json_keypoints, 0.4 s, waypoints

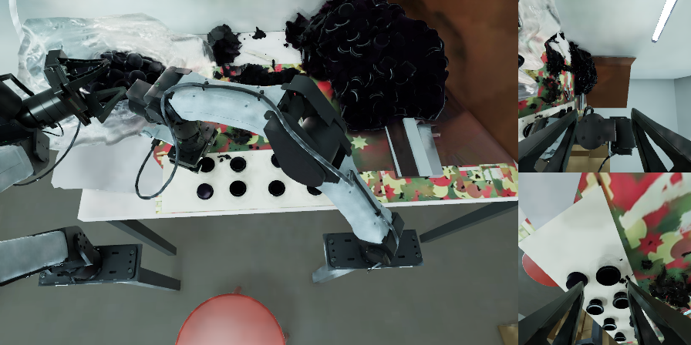R 222 70 58, -1 -2 -100, 91 -41 0, 59. L 307 207 245, 50 -86 0, 2 1 100, 73. Camera -103 -55 719, 39 -2 -92, -5 -100 0
{"right": {"points": [223.1, 72.3, 177.5, 185.4, 85.8, 57.7, 257.7, 53.6, 57.5]}, "left": {"points": [246.3, 310.8, 245.5, 307.6, 207.4, 291.2, 305.8, 206.8, 198.6]}}

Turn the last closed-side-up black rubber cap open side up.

{"right": {"points": [171.8, 60.8, 194.0, 134.6, 75.6, 73.9, 206.3, 39.2, 74.1]}, "left": {"points": [246.1, 310.7, 245.4, 307.6, 207.4, 291.6, 305.7, 206.8, 198.1]}}
